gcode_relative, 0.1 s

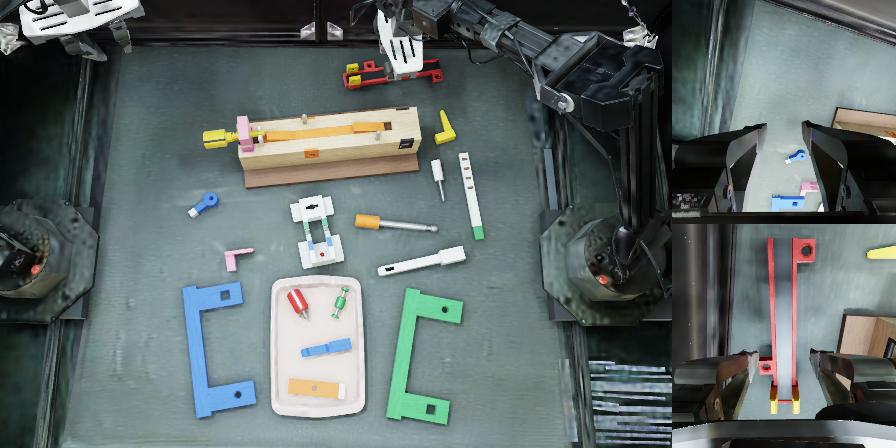R 356 -121 55, 0 0 -100, -99 -17 0, 45. L 273 298 227, 8 -5 -99, 27 -96 8, 29. Camera -180 -17 993, 25 -1 -97, 1 -100 1

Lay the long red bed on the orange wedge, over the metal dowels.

T1 G91 G1 X0.1 Y0.9 Z-5.8 A0.0 B0.0 C0.0 S41.5
T2 G91 G1 X0.0 Y0.0 Z0.0 A0.0 B0.0 C0.0 S29.9
